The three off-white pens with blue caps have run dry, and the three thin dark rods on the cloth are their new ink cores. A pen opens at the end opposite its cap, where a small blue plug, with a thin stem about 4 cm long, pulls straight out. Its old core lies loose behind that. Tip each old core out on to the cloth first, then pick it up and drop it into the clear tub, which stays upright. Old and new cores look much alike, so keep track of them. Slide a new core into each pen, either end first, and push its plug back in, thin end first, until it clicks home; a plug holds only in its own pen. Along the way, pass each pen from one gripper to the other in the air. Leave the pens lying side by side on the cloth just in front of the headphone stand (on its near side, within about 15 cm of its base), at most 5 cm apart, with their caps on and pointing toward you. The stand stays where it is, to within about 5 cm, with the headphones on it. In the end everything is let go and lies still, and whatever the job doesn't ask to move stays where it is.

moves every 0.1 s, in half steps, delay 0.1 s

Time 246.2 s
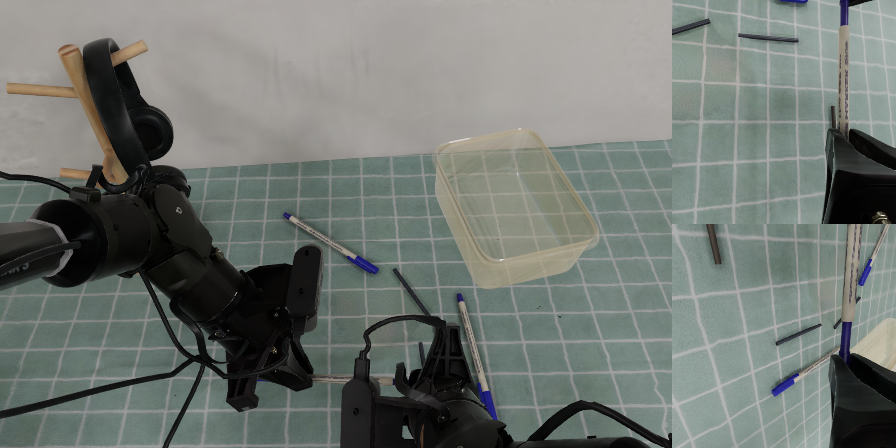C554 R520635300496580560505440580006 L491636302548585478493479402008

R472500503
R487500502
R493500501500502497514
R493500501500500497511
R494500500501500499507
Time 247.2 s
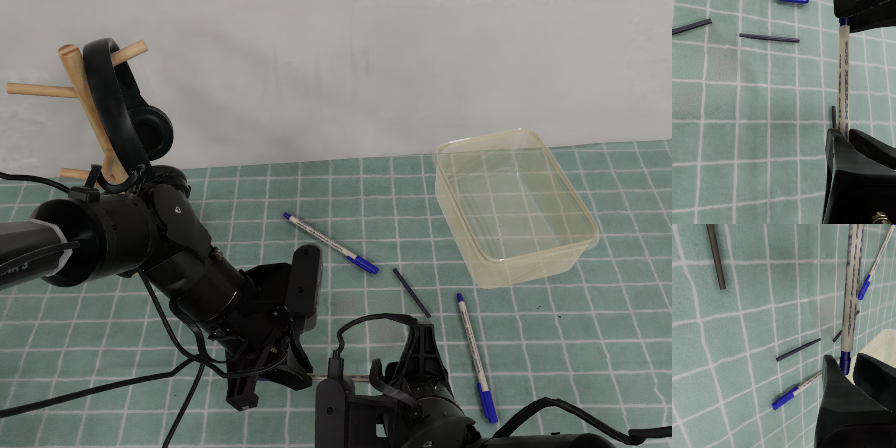C554 R516636300495580560504440580017 L491636302548585478493479402008

R552506504500484520500
R524502498500488514500
R503496497499494507500
R499498496499496504500
R501498496
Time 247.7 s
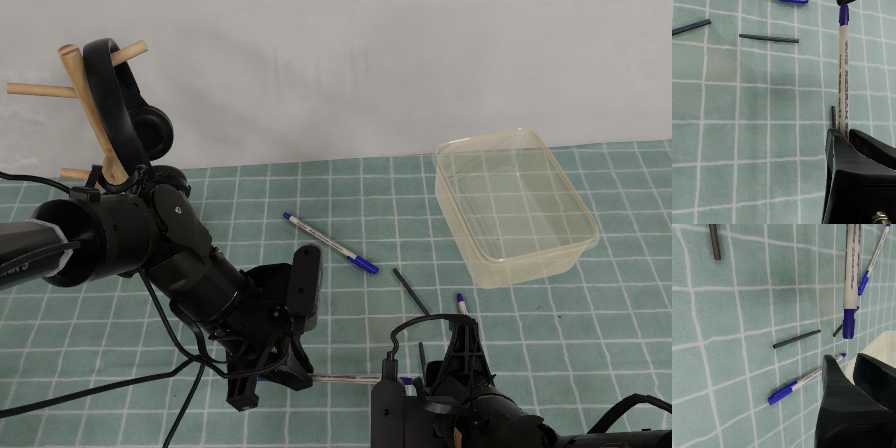C554 R523637301484578560503440580017 L491636302548585478493479402008

R503498497499498501484
R503500497499498501484
hold
hold
hold
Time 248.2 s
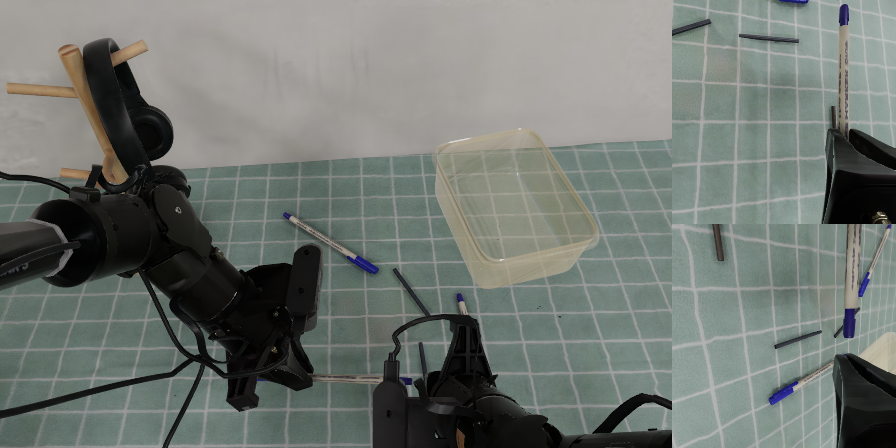C554 R523636301483579559503440580000 L491636302548585478493479402008

hold
R473500502
R445500502
R425500505
R419502505
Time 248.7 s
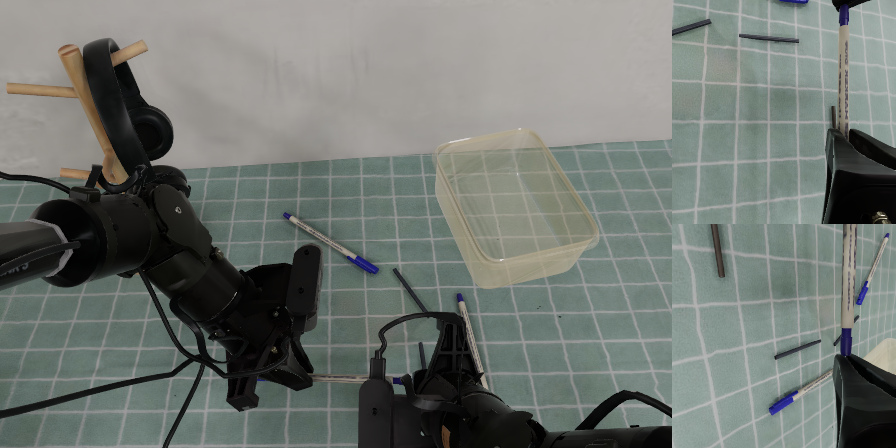C554 R520636301482579559503440580000 L491636302548585478493479402008

R405498502 L506498497
R390494498500494506500 L513496490496502496494
R399490491499490510500 L517494486494504494494
R414488485499486513500 L520492483494506494494
R419484482497482517500 L524488479494506492494
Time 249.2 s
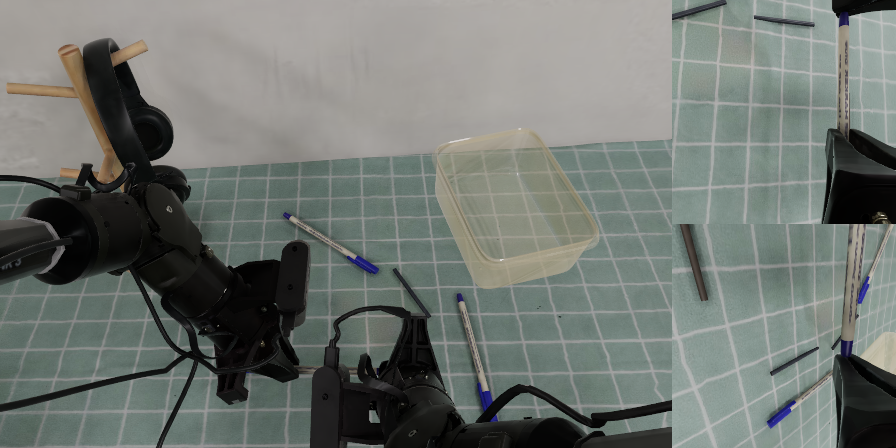C554 R514639305496578562506438579000 L487638305545587482496482402008

R419482482497480517500 L527488479494506492494
R446482481497480517500 L527488479494506492494
R474482478496480518500 L527488479494506492494
R494482477496480518500 L527488479494506492494
R501486482497484517500 L520490483494504494494
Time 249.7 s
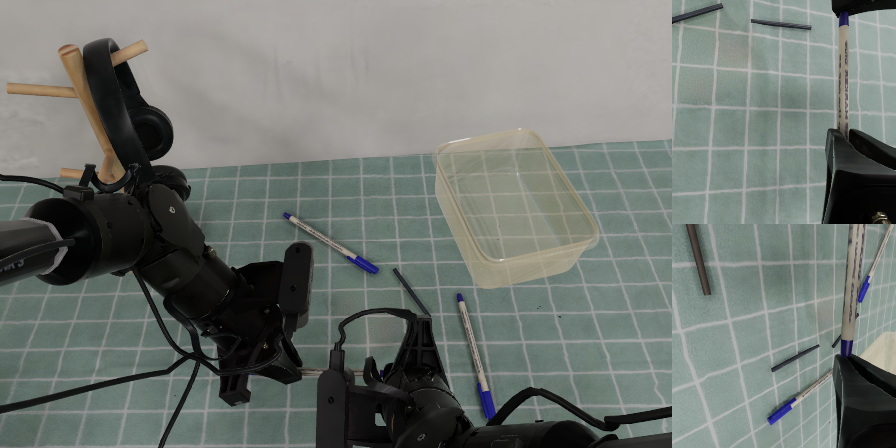C554 R516638304493579561505439579000 L489638304546587481495481402008

R504490487499486513500 L510494487496504496494
R496492490499490510500 L501496493
R499494493499492507500 L494500500
R504494496499496504500 L490502507
R508494497 L490504510
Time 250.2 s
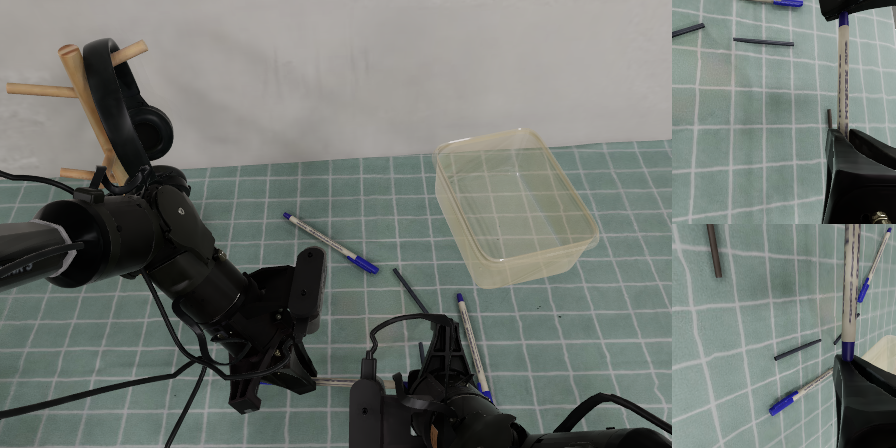C554 R519637301485579560503440580000 L492636301549584476491478403008

R511496497 L492504511
R516498498 L492504511
R517500500 L492504511
R517500500 L493504510
R514500500 L493502510
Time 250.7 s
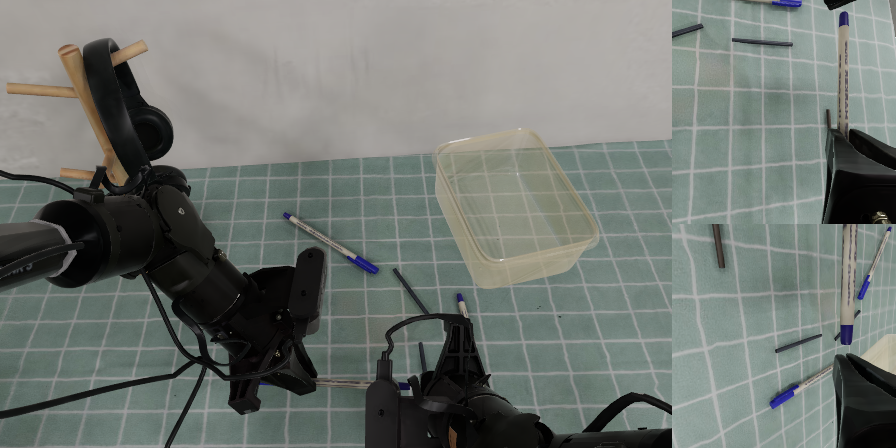C554 R522636301483579559503440580000 L492636301549584476491478403008

R508500500 L494502506
L497502503
hold
hold
hold
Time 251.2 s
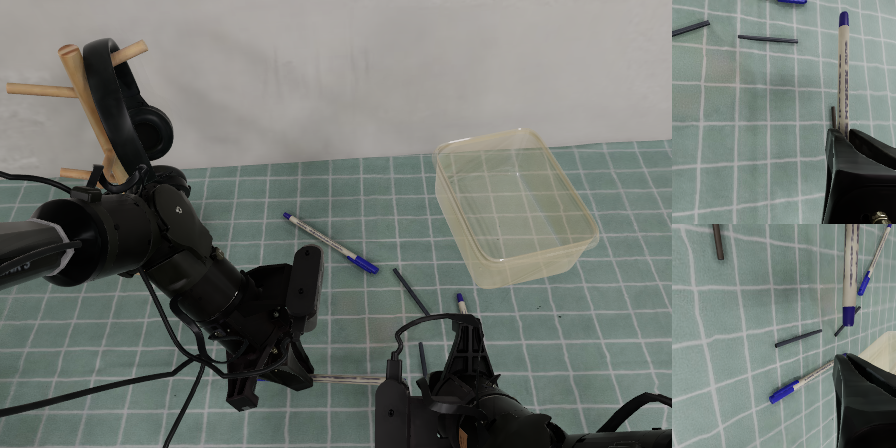C554 R523636301483579559503440580000 L491637302548585478492479403008

hold
L480506503503488511494
L462512507507478524494
L449516509509470531494
L444518509510466532494
R483512492494500492524 L442518508512464531494
R467522482489500483524 L442518508512464528494
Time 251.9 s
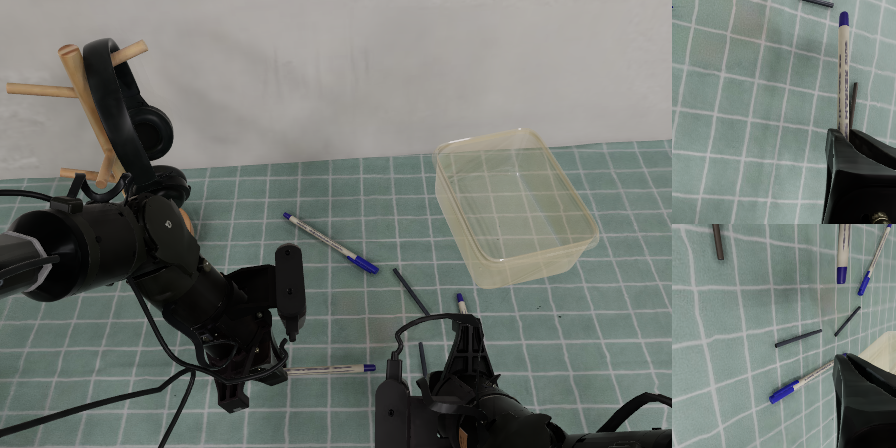C554 R523636301483579559503441580004 L483639305536593490512485402008

R453532476479502479516 L441518509514462525494
R453536474473506476500 L439518511516462524494
R454538472467506479500 L438518512516460521494
R456540468462506482500 L438516515517458517494
R457540467456504488500 L437516516517456514494
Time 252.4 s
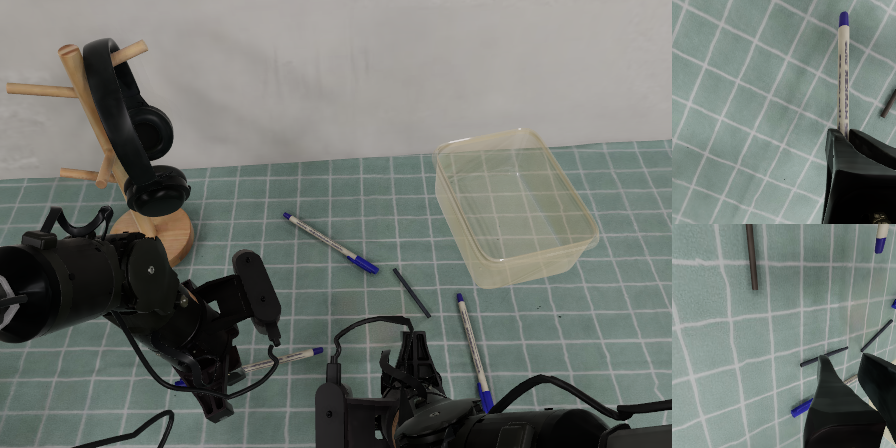C554 R513642297493589546500454589024 L471643307519598507540498408008

R457538467455504492500 L435516515517454511494
R460534469453502496500 L435516515517454508494
R461534468453502502500 L435516515517454505494
R461532468453500505500 L437516516518454501494
R460530469453500510500 L438514518518454498494
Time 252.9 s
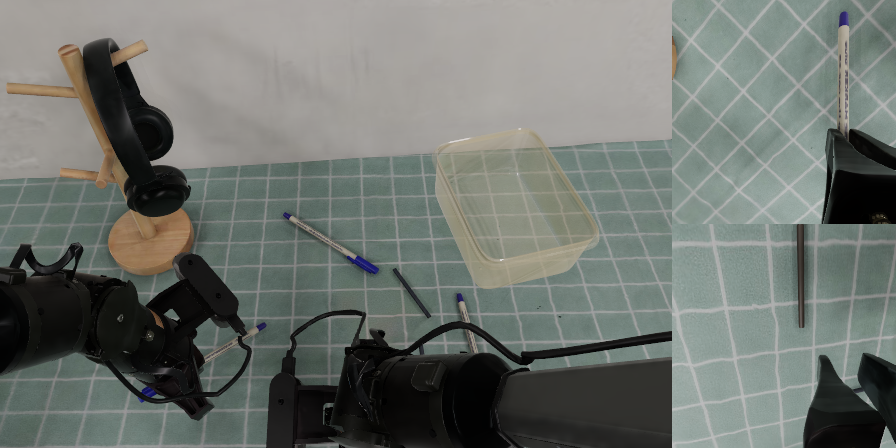C554 R505647293497598521501479598024 L460646310508598520564510424008

R471520478468498507500 L439514516517454497494
R484510485482498504500 L442512516517454494494
R493506490492498500500 L445514513515454490494
R494504494 L446516512513456487494
R494504494 L446520509511456486494
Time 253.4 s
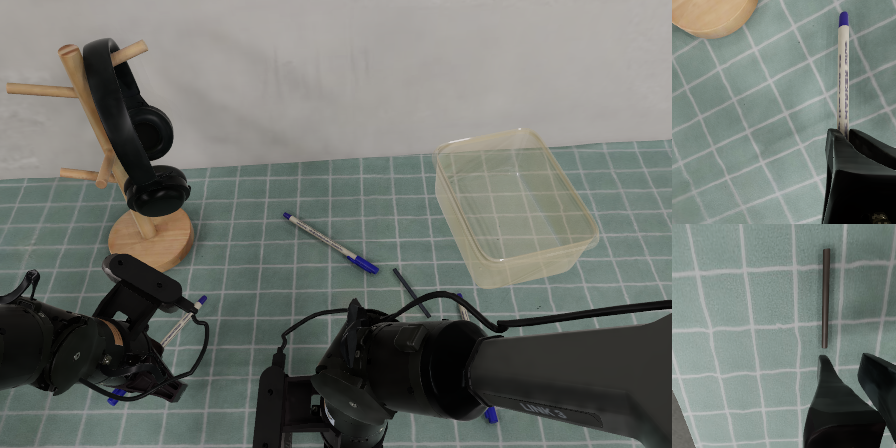C554 R501650290493600503502497600024 L446649315500594534588516454008

R494504494 L448522508510458484494
R496502496 L452522506510460484494
L459518505508464486494
L466516503507470487494
L480512500506482491494
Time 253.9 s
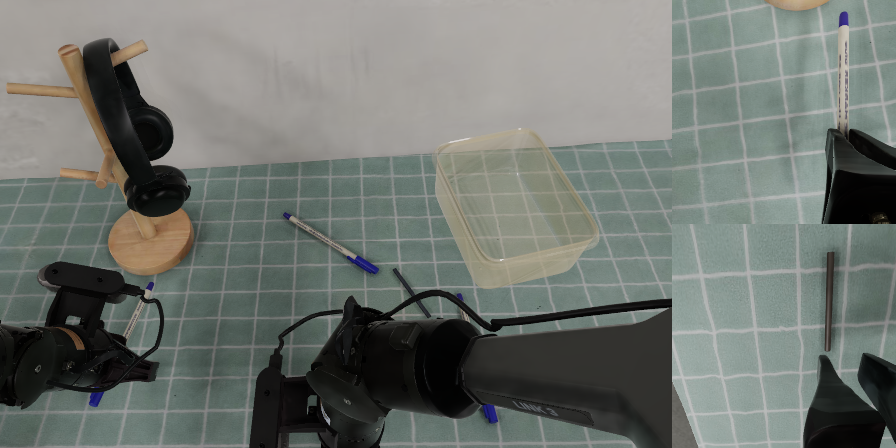C554 R500651290493600501502499600024 L435652318498591541598510483008

L486512497504486493494
L487512496503488494494
L486512497503486494494
L484512496503486491494
L484512496503486491494
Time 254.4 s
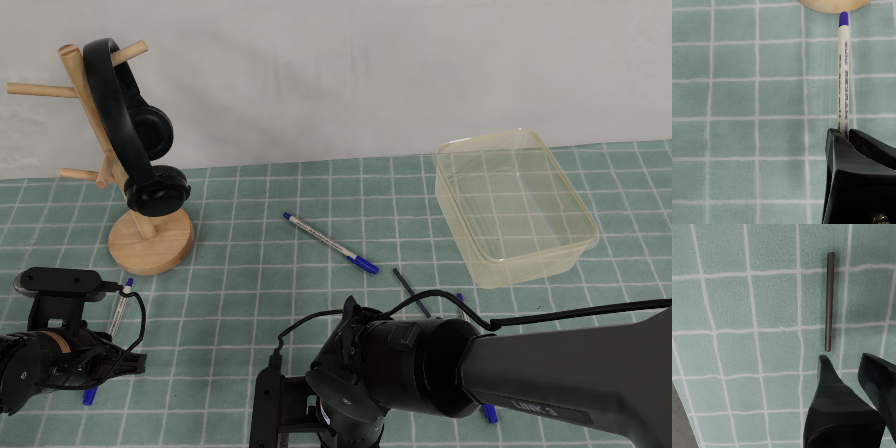C554 R500651290493600501502499600024 L432652319497590544599507492008

L486512497503486491494
L493512496501492496494
L499510496
L501508493
L501508493
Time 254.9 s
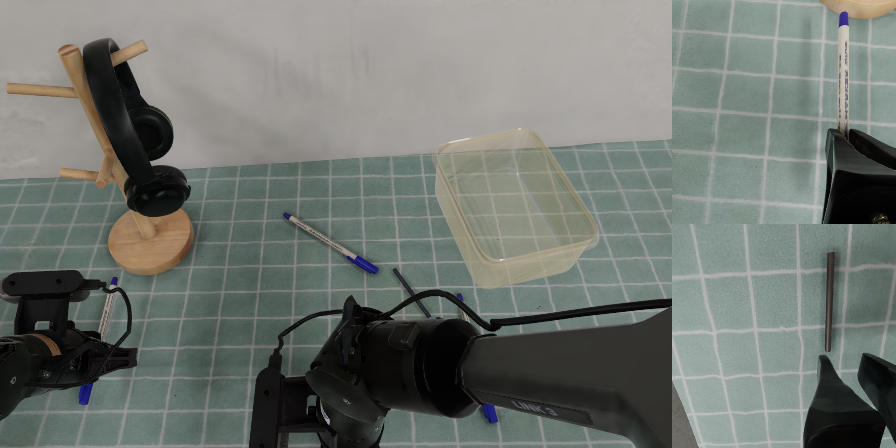C554 R500651290493600501502499600024 L429653320497589546600503502008

L503506491
L504506493
L503506494
L500504497
hold
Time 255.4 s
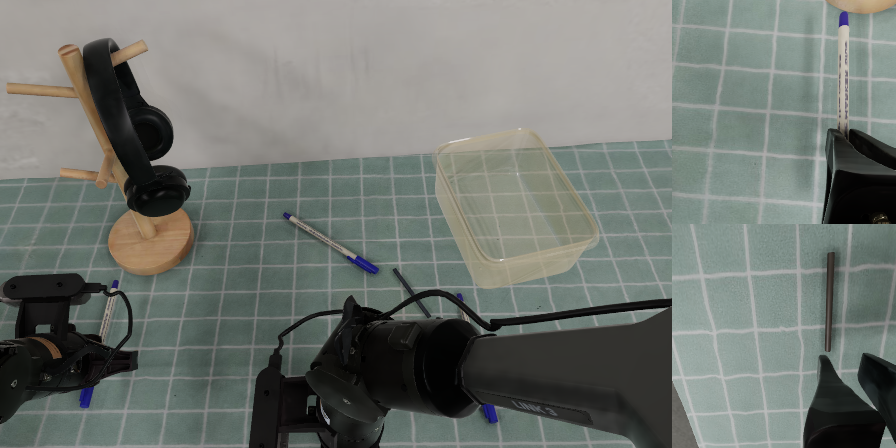C554 R500651290493600501502499600024 L429654319497589546600503502008

hold
hold
R493518499500498500500 L501506504
R486532497500496500500 L503510508500500497494
R483536497 L503512511
R484526499 L503506514
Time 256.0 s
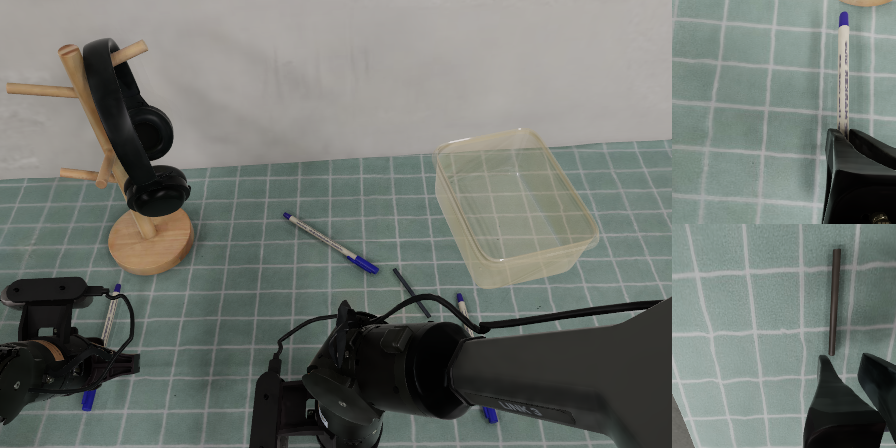C554 R500654289495600500501500600024 L429656318498589545600502502008

R484520502503496506500 L502504521
R487520504503498506500 L502506524
R489520503 L500506525504500499494
R493516501 L503502523
R493508501 L503502523
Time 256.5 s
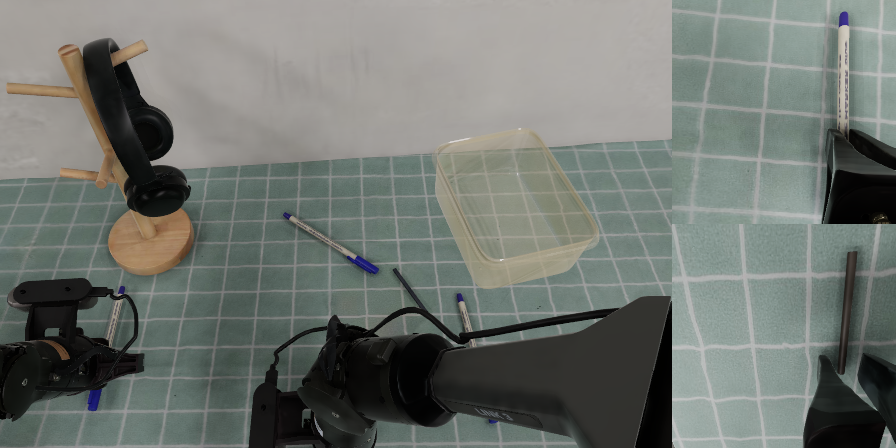C554 R499658289495600500500500600024 L429658320498590544600501502008

R493506501 L505504524503500497494
R493506501 L506506525
R493506501 L505504524
R493506501 L504502518
R494506500 L504502510
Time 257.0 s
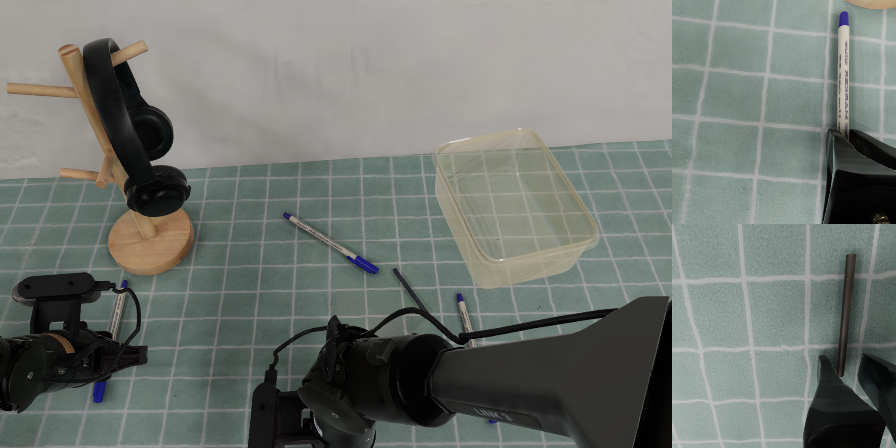C554 R499658289494600500500500600024 L430660322499589545600500503008

R499506499 L504502507
R501504499 L504502504
R501504499500498500476 L504502504
R501504499500498500476 L504502504
R504504496499500499490 L504502504
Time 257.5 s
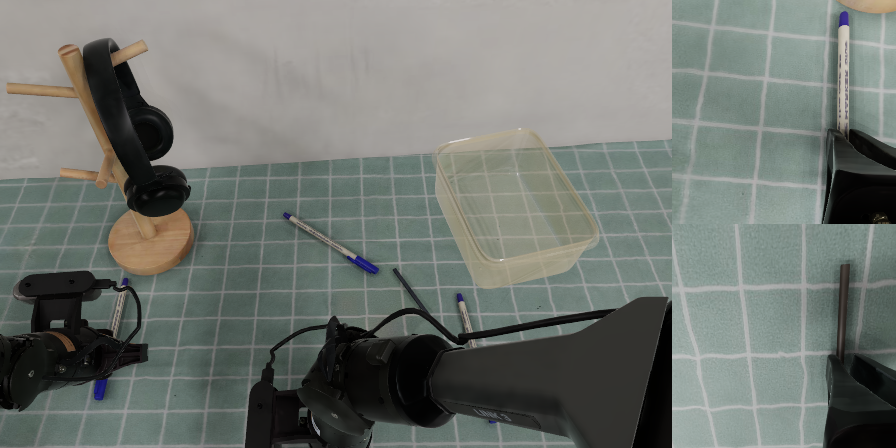C554 R497658290492600502499498600007 L430660323499589546600499503008

R506504494
R507504496
R506504494
R506504494 L500502497500500500514
R506504494 L500502497500500500509
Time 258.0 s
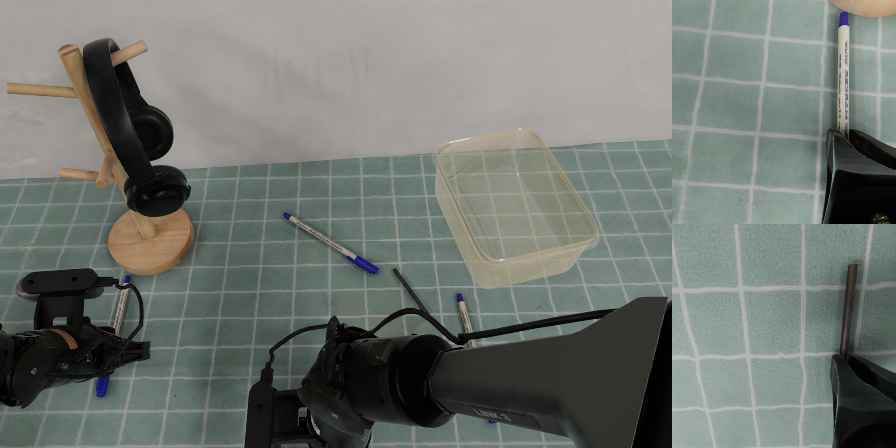C554 R497659290491600502499498600004 L430660324500589546600499502009

R507504496
R507504496 L499502496
R507504496 L497502497
R507504496 L499502496
R507504496
R506504497
R506504497
R507504496
R506504497
R506504497
R506504497
R506504497
R506504497
R506504497
R506504497
R506504497
R506504497
R513474504501504501497 L500472500507500501500
R520444514504510507497 L500446500514502503500
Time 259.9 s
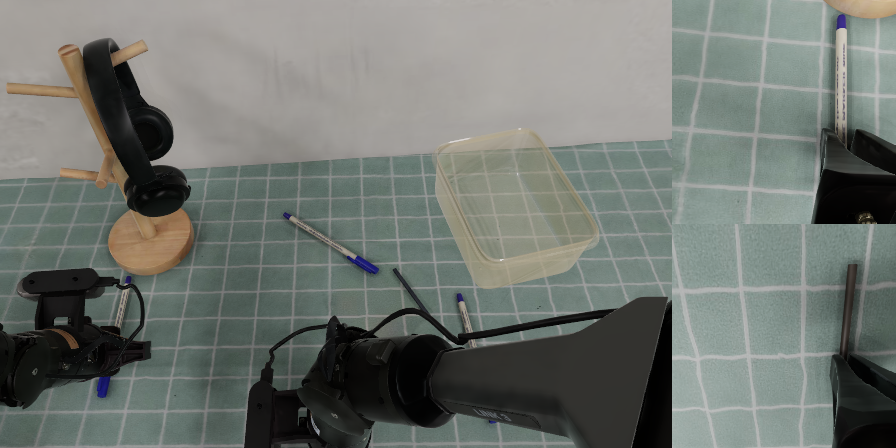C554 R498658290492600501499498600004 L430660324500588547600499502017

R539422541507524510497 L517418489520506503534
R545404574510536515497 L531398486527510504534
R552398593511544517497 L545392474533516504520
R558402596511546517497 L555392467534520502500
R553410586513542515497 L539422483527514501500
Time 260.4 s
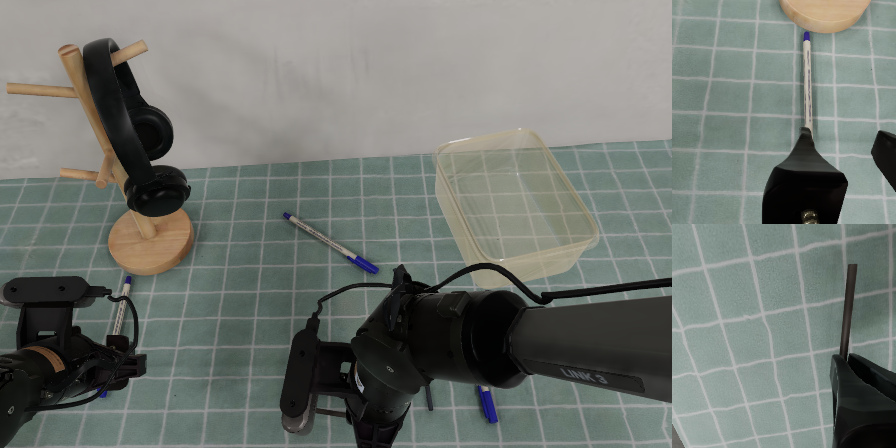C554 R506649296488599505515497599004 L434648317500584554600501498050

R549418576513536515497 L523452503518508501500
R540430565511530511497 L509472514511504500500
R542434563511530511497 L506476517511502500500
R545434566511532511497 L503476517510502501500
R543438565511530511497 L503476517510502501500
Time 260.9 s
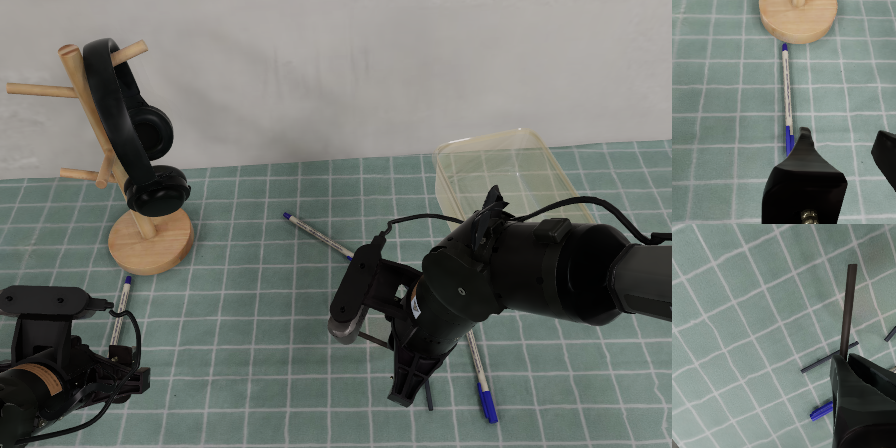C554 R517637311484598515541493591004 L439641313503580560600502493050

R546440567511532511497 L503480514508502500500
R549444570511534511497 L502486513506500500500
R545446566511532508497 L502490510
R546448570511532508497 L500492508
R547448577513532510497 L500494506
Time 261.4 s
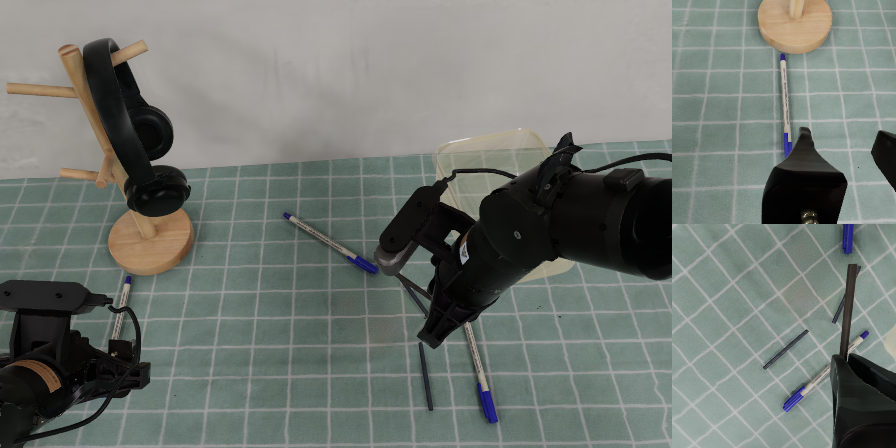C554 R527631322484596521561493579004 L439639315503578562600502492050

R546448579513530510497 L499496504
R550454580513530507497
R552462581511532508497
R553470580510532507497
R556476580509530506497
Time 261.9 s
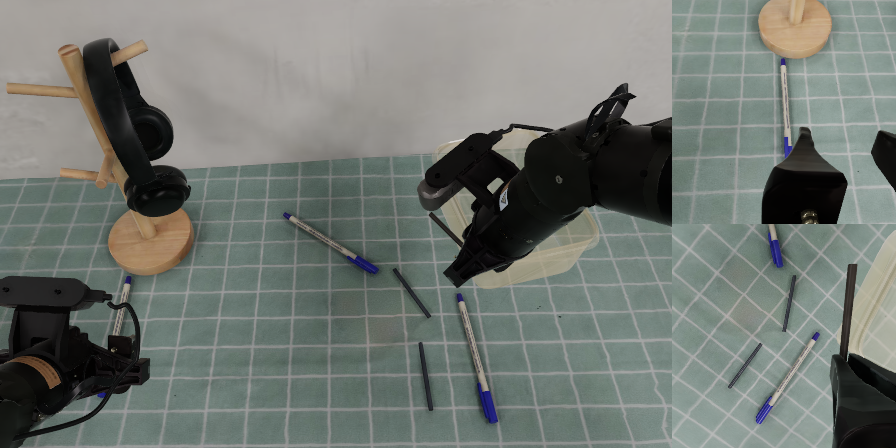C554 R537628335485595528576493565004 L439638315503578563600502492050

R555476581509530506497
R556478583509530506497
R556488580507532504497
R556498577506532506497
R550500569504528504497
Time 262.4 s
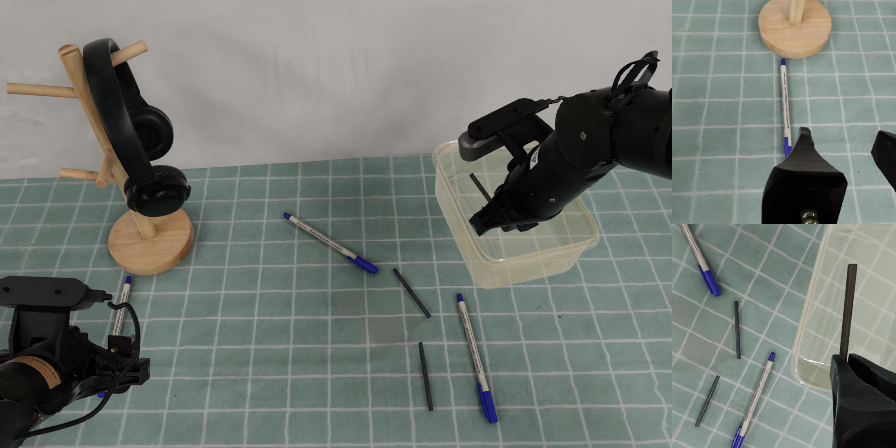C554 R548631349489594531588494547004 L439638315503578563600502492050

R537516553500522503497
R524522541499520501497
R517526531497516503497
R512506525501510501497
R512498525501508501497
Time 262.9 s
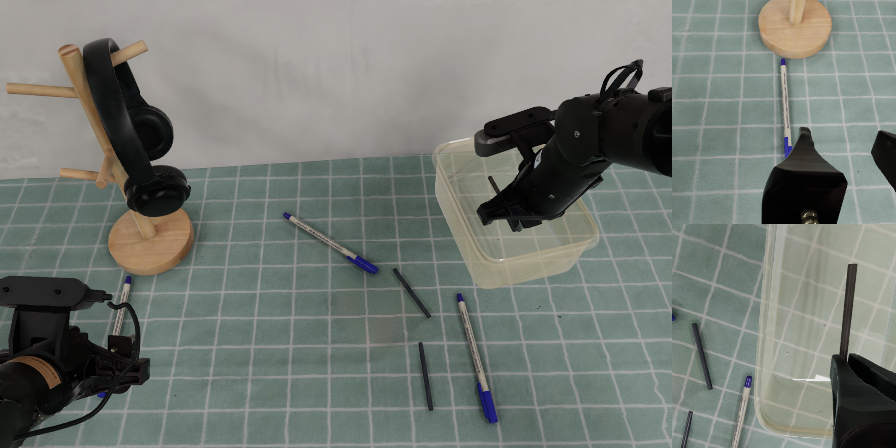C554 R553641355493596527594497535004 L439638315503578563600502492050

R507494527504508501497
R507496527504508501497
R507494524503508500497
R507490524504506501497
R507486524504506501497
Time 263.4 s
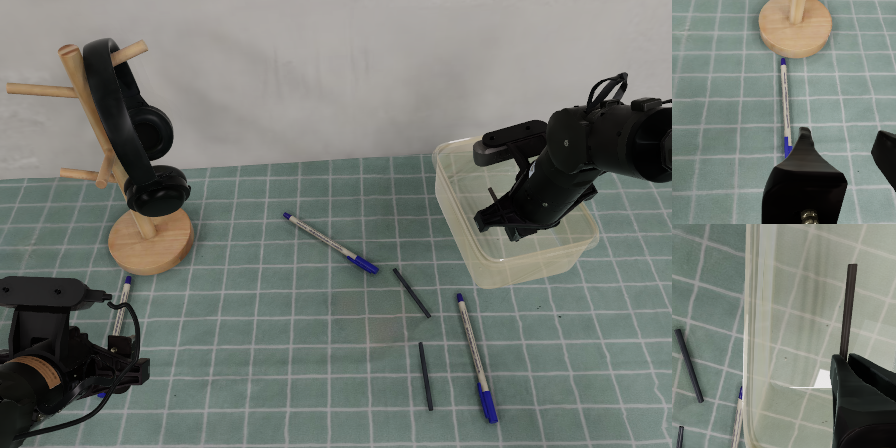C554 R554647356494597523595498531004 L439638315503578563600502492050

R509486523506506500497
R507486524506506500497
R506484523506504500497
R505478524507504501497
R505472524507502501497
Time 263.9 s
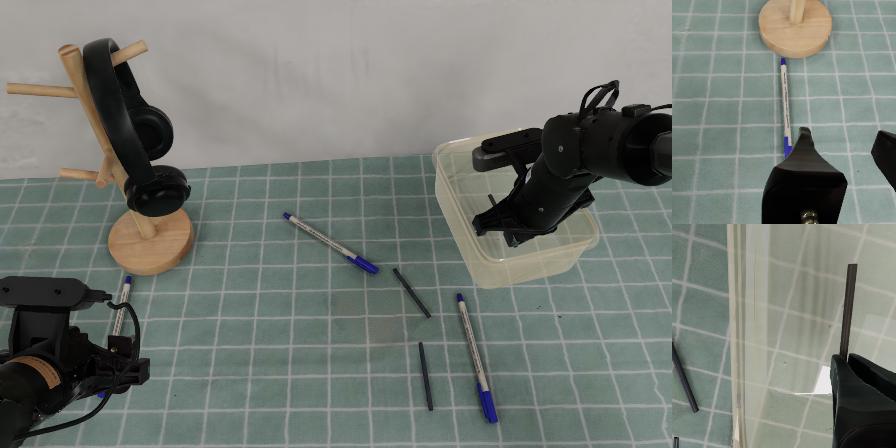C554 R554650356494598521596499529004 L439638315503578563600502492050

R505470524508502500523
R506468523508502500523
R506470523508502500515
R504474518507502501500
R504478513
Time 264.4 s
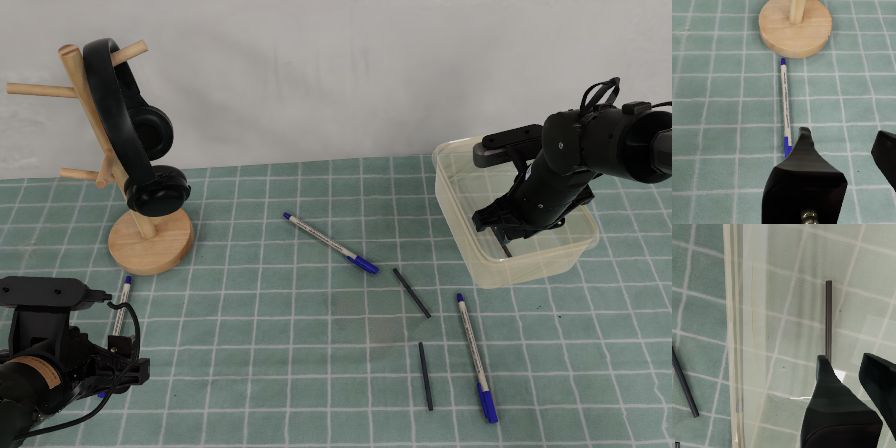C554 R554649358494597522596499528026 L439638315503578563600502492050

R503484508
R501490504
R500496500
hold
hold
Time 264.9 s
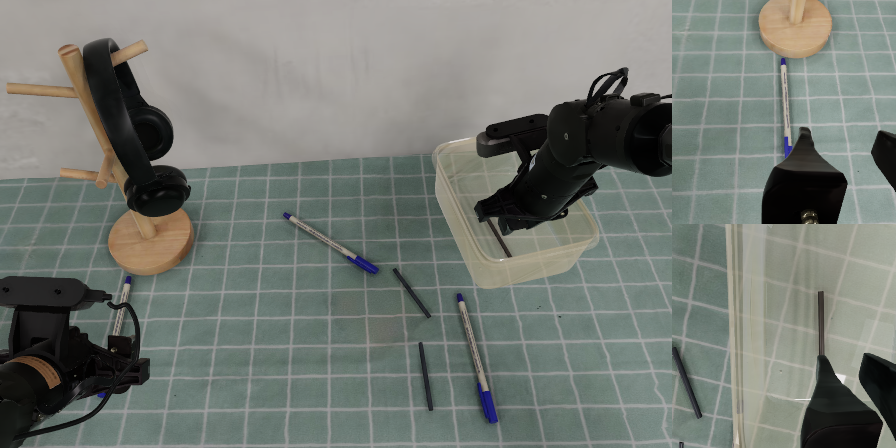C554 R555646359494597525596499527026 L439638315503578563600502492050

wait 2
R501474499506498500500
R500444500510498501500
R500424500514500503500
R501420499516500504500
R497434469510502504520
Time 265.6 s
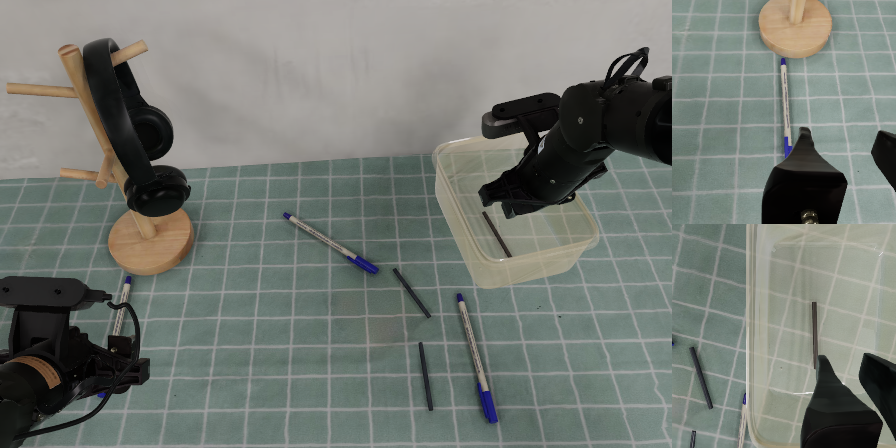C554 R554636360492595531596498528026 L439638315503578563600502492050

R492446442506506503520
R486466425501506501509
R481480420500506500500
R478488422499504501500
R478492422500504503500
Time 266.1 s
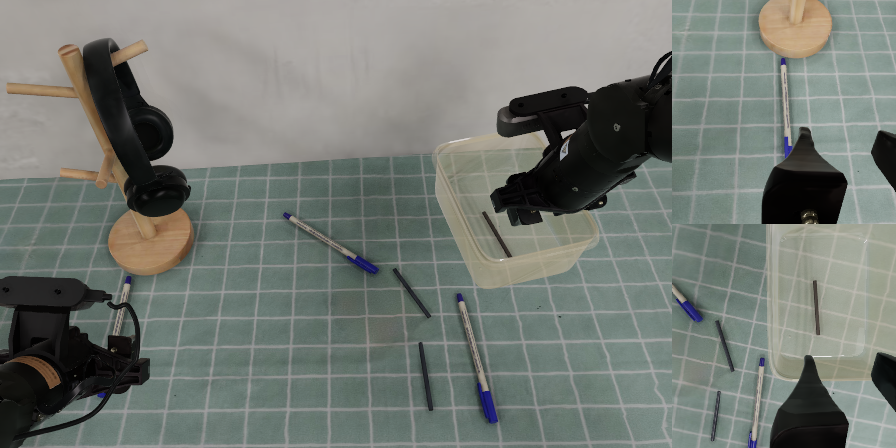C554 R553626347493594533597498525045 L439638315503578563600502492050

R479492421501504504500
R478494425503504503500
R471512430500504503500
R465528432497506503500
R465536438496506501500
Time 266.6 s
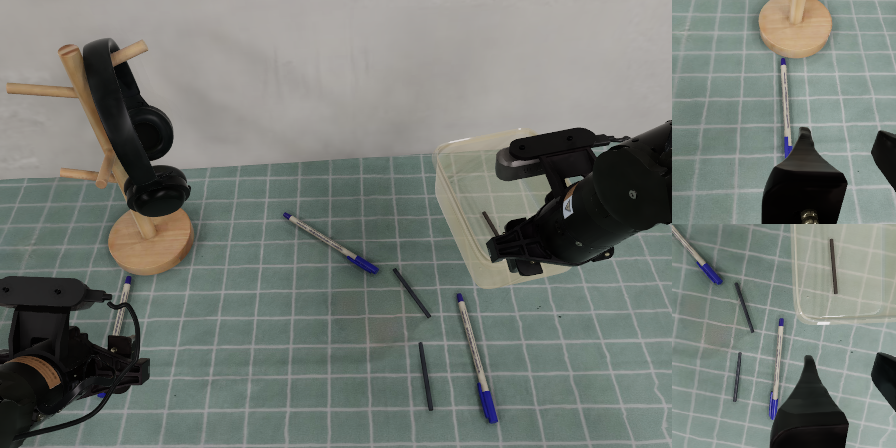C554 R549625331493594533598500522045 L439638315503578563600502492050

R464554459494508500500
R463566478493508499500
R465572490491510497500
R476558493493506499500
R479548502496506499500
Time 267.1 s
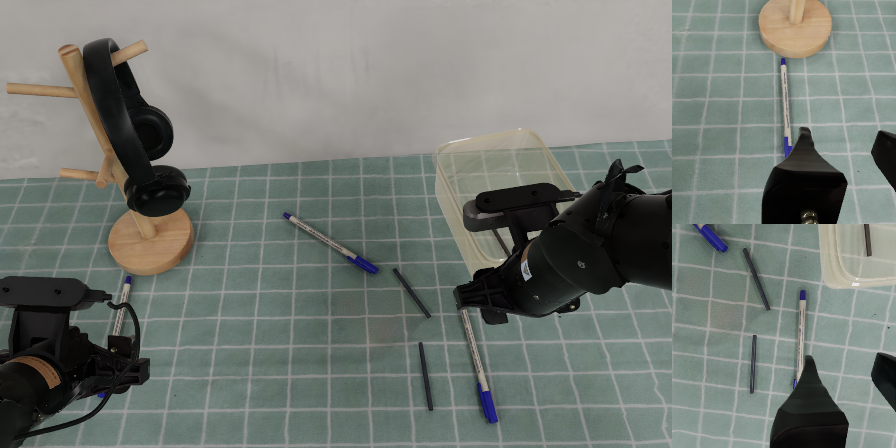C554 R543635323497596528599499516045 L439638315503578563600502492050

R479542510
R479540513497504500500
R480536512
R482530510499502501500
R485528507500502500500
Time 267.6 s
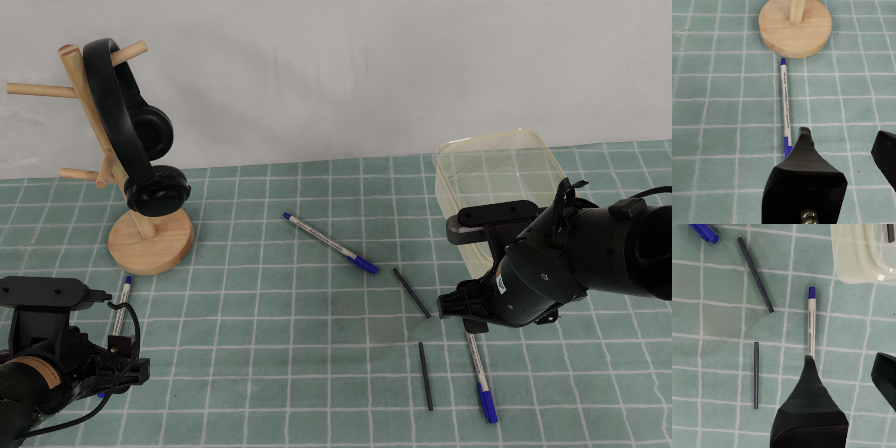C554 R541643324499597525599498513045 L439638315503578563600502492050

R485526507
R486524506500502500500
R486524506
R486522506499502501500
R487516504
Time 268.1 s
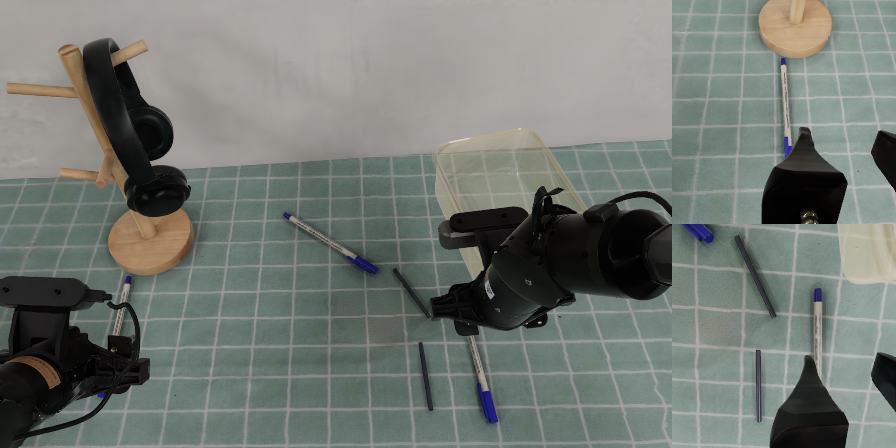C554 R539646325500597525599497511045 L439638315503578563600502492050

R490512504
R492508500
R492508500
R492508500
R492508500
R494508500
R494504500
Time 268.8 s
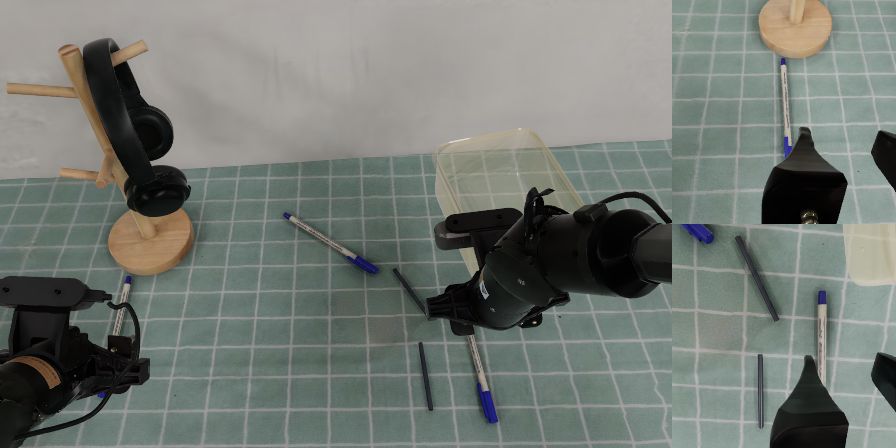C554 R539648326500597524599497511045 L439638315503578563600502492050

R496502499
hold
hold
hold
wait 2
R499516510500500500479
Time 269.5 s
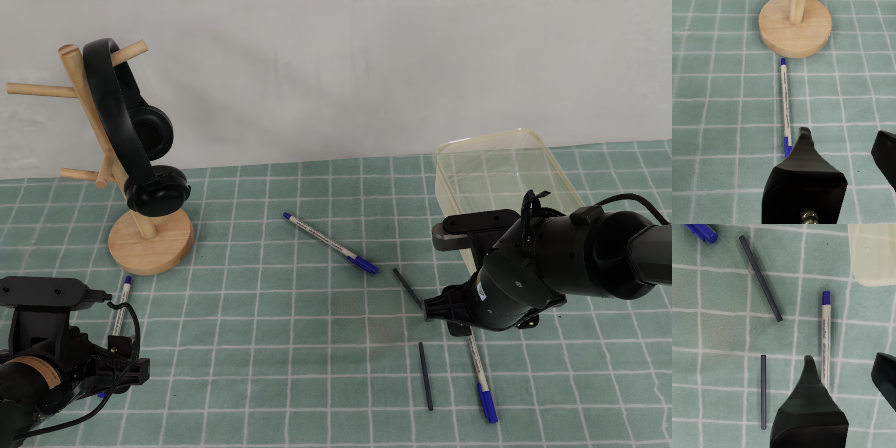C554 R538648326500597525599498511045 L439638315503578563600502492050

R496528518500500500479
R493534524500500500490
R496528524
R502516518
R503512514
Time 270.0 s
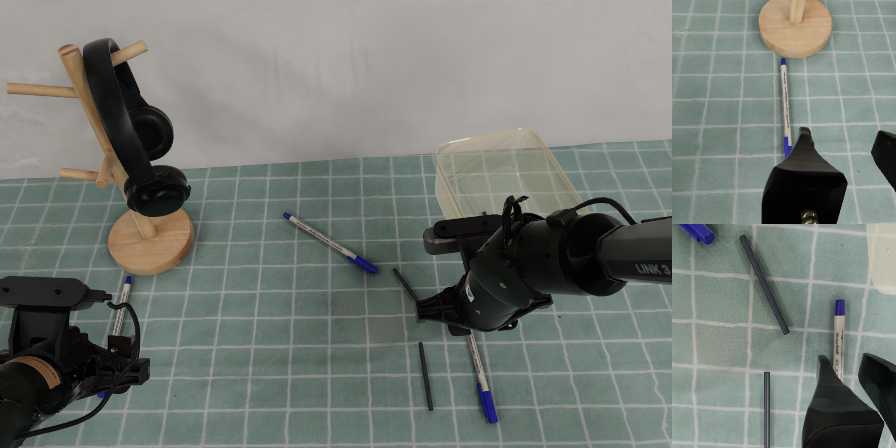C554 R537654329500597524599498511025 L439638315503578563600502492050

R503512511
R503514511
R504510510
R504510507
R504512507
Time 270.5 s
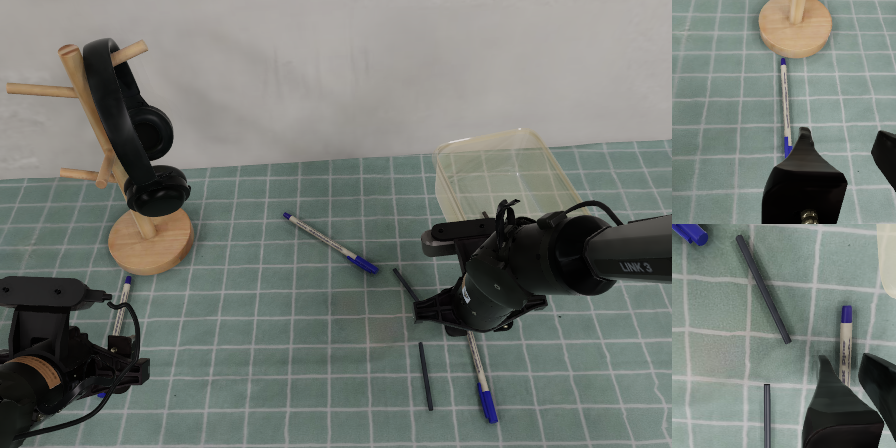C554 R536657330499597524599498510025 L439638315503578563600502492050

R504514507
R506510508
R506504508
R506502506
R507502504
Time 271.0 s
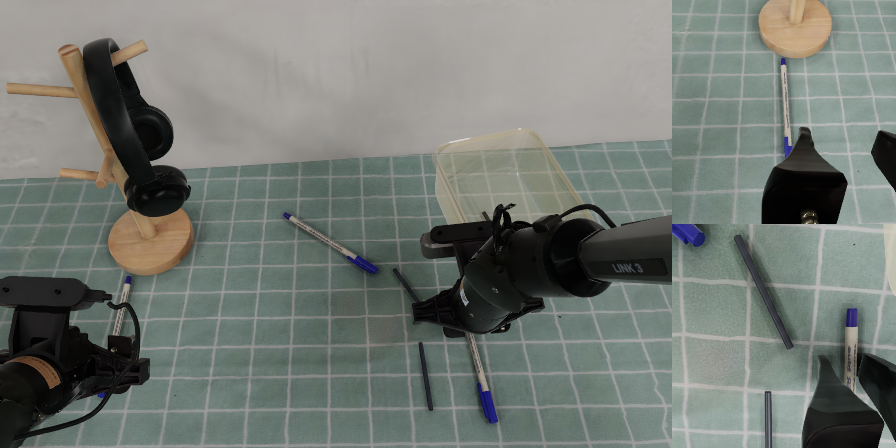C554 R536658330499597524600499510025 L439638315503578563600502492050

R507502504
R507502504
R507502501501500499476
R504502499500500500476
R500502497500500500490
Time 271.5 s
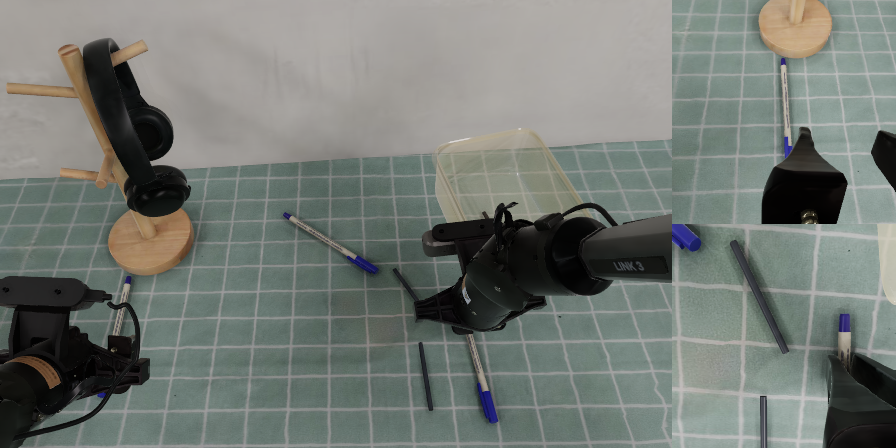C554 R537658331499597525599498510009 L439638315503578563600502492050

R500502494500500500494
R500502494500500500494
R500502494500500500494
R500502494
R500502494
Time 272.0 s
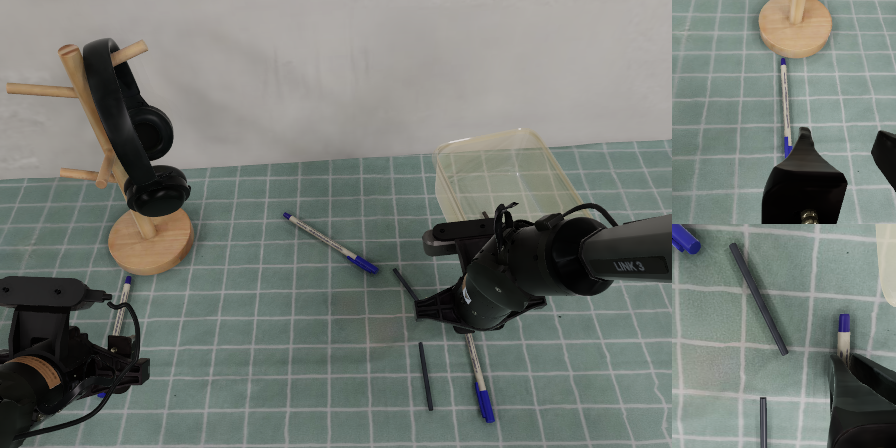C554 R537658331499597525599498510008 L439638315503578563600502492050

R501502496
R501502496
R501502496
R503502497
R503502497
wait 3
R496480499500500503494 L531498502496502493500
R489458500504500507494 L561496504490502485500
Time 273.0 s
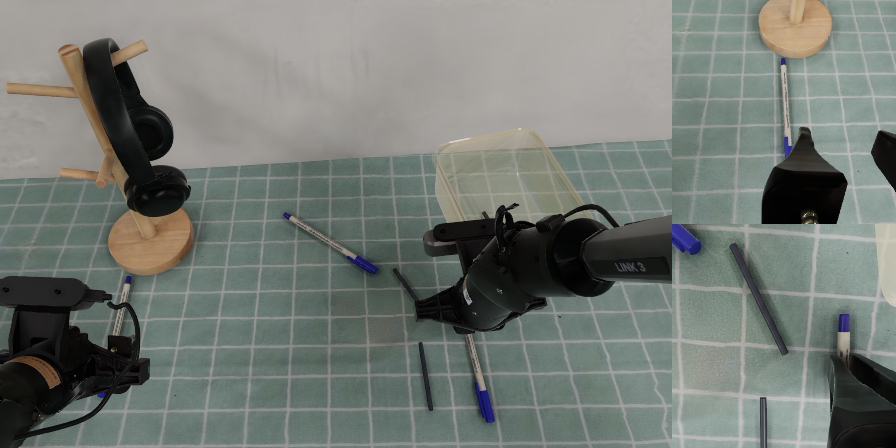C554 R537658331499597526599498510008 L440638315503578563600502492050

R483444503507500510494 L576494505487502482500
R459430516507500518494 L583492503484500485500
R442424522505498524494 L585492502483500486500
R431422525503498525494 L585494502481498487500
R418424529502496530494 L586496500481494487500
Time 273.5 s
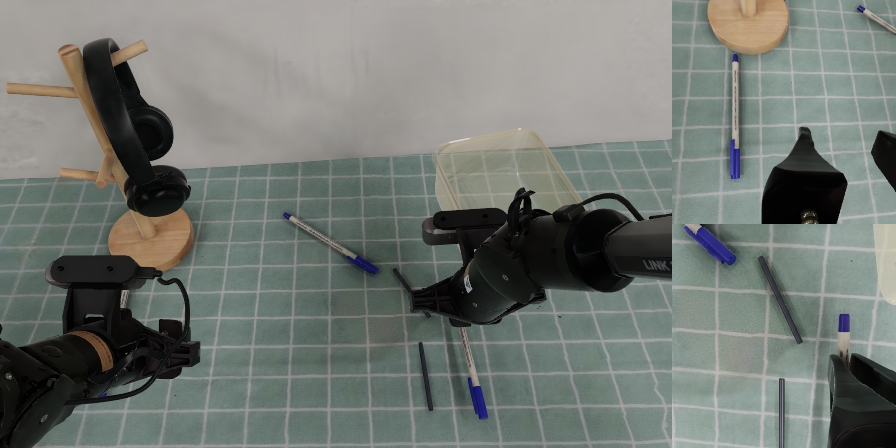C554 R533650330491596526599506510008 L455636317513582556599492490050

R411428531502496533494 L588498499480492489500
R413432529502494533494 L583504498480490492500
R407442529499494533494 L582504496483488497500
R403454531496492533494 L582504499486488500500
R406466528496490533494 L576504499487486502500
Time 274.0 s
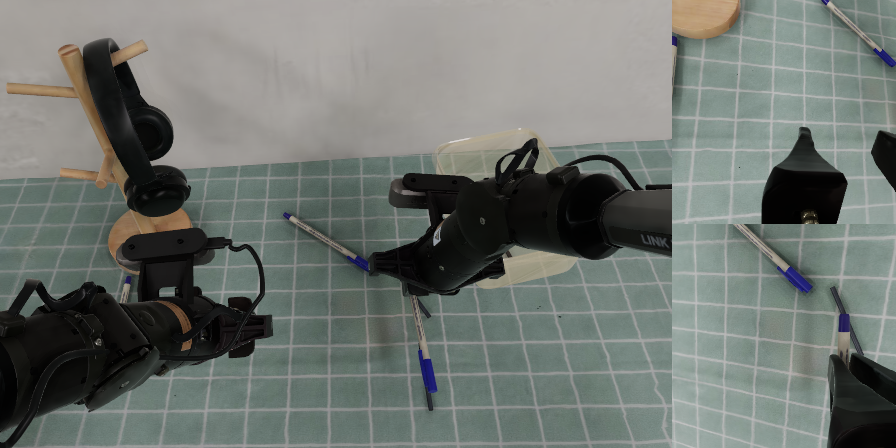C554 R519641334475594524597523511008 L472634318516586549599484496050

R406476525495488534494 L576504499490484502500
R404482526495488534494 L575504498494484503500
R408484525495488531494 L571504499496482504500
R432480521499492524494 L545506500497488506500
R458476515502494516494 L537508500499488504500
